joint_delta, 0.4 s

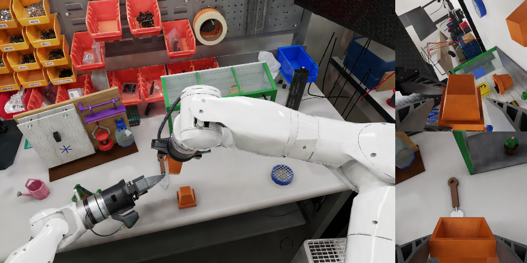R joints 17 -64 4 -101 172 10 -78, 464 53 180, 44 23 -87, 0 -97 -25, 55. L joints 97 -28 -83 -109 72 -33 30, 429 101 145, 45 -89 -1, 43 23 -87, 47. Camera -8 10 774, 69 -3 -73, -8 -100 -3

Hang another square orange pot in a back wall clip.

R500521483483438507520459 L422530524548615458602501
